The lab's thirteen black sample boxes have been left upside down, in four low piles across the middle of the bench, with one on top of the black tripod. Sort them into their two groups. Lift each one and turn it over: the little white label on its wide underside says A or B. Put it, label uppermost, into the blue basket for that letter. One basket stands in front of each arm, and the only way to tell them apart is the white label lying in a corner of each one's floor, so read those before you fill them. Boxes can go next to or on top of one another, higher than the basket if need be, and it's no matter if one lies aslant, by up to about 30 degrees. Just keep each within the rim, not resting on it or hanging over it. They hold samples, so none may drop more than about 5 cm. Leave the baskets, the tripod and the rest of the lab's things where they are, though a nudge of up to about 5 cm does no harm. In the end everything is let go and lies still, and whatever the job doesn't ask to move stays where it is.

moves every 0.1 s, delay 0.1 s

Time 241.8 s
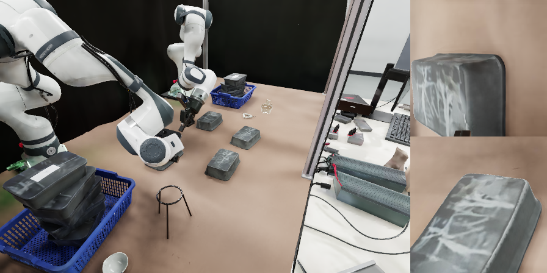C531 R452638440488561578597523498088e378511402 L467635488455562436535578551000e483514609

R500507497503483485500 L499513487500496500500
R501507498503484485500 L499513487500496501500
R500508498503482483500 L498513486499496501500
R500506497503485486500 L499512487499496500500
R501504497502490491500 L500511488500496500500
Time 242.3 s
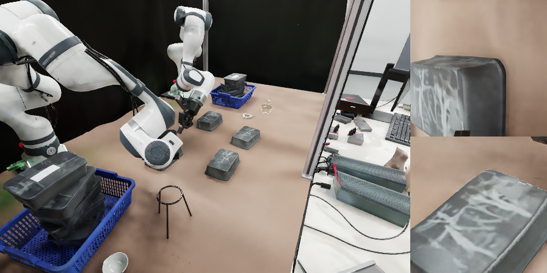C531 R451641441484560578598504517088e379513400 L465638487456562435535579551000e483515608

R502502495501494494500 L501509489500496500500
R502502495501495496500 L502508490500496500500
R501501495500495497500 L502508491500497500500
R501501495500496497500 L502508491500497500500
R501500496501497498500 L502507492
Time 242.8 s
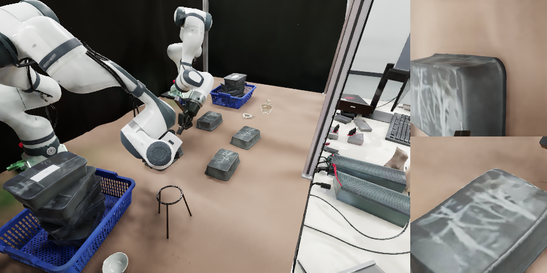C531 R451642441483561577598501520088e379514399 L465638486457562434534579551000e483516606

R501500497 L501506494
R500501499 L501503496
L501500498
R498499502 L501498500
R498498501 L501497501
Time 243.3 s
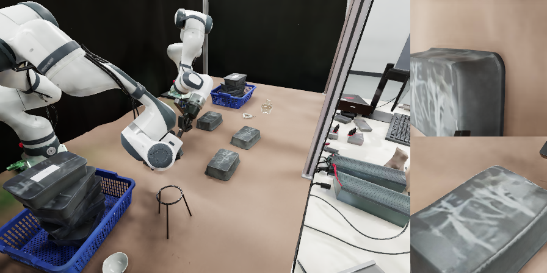C531 R452642440483560578598499522088e379516397 L466640484458562433533579552000e484519605

R498498500 L500498502
R499498500 L500498502
L500498502
L501498502
L501498502
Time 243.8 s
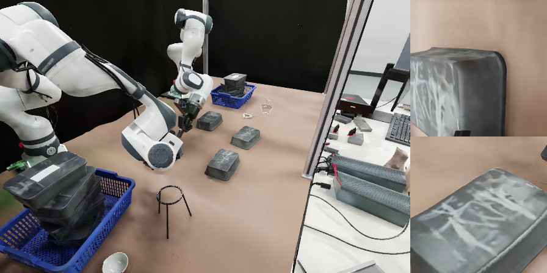C531 R452642440483560578598499522088e380516397 L466640484458562433533579552000e484519605

L500498502
L500498503
L499498503
L499498503
R498510503 L497509499
R497519506 L496518497
R497525509 L495524494
R497525508 L495524494
R497526508 L495524490
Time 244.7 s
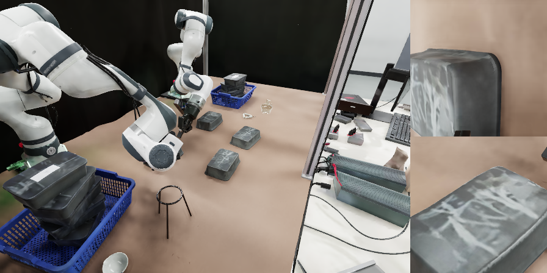C531 R451645442482560578597500522088e381517397 L465643485458562434533579552000e484520604

R497525507 L496522487
R498523505 L496521486
R498521505 L496520486
R498519504 L497520487
R498519504 L497519488
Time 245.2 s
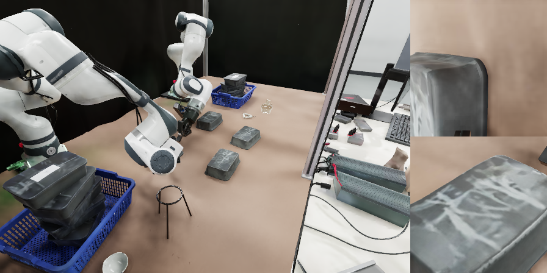C531 R451650444482560578598501522088e383520396 L464648483457561434533579552000e485524601

R498519504 L498519488
R498518504 L498518488
R499516503 L499515489
R499513502 L499513491
R499511501 L500511492
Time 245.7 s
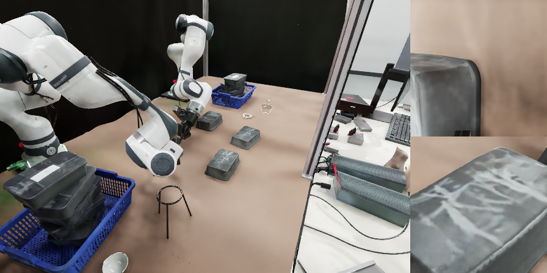C531 R451653445482559578598501522088e384522395 L463651482457561434533579552000e485526600

R499510500 L500510492
R500509500 L500509492
R500509500 L500509493
R499508501 L500509494
R498506502 L501507495
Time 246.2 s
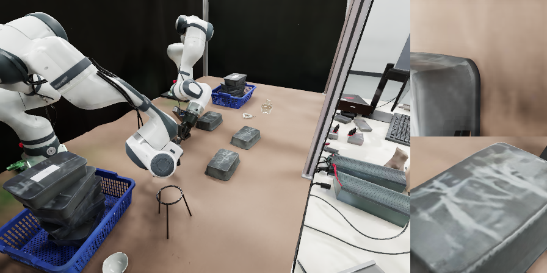C531 R451654445483560578598500522088e384522395 L463652481458561433533579552000e485528599

R498504502 L501504497
R499501501 L501501499
hold
L501498501
L500498501
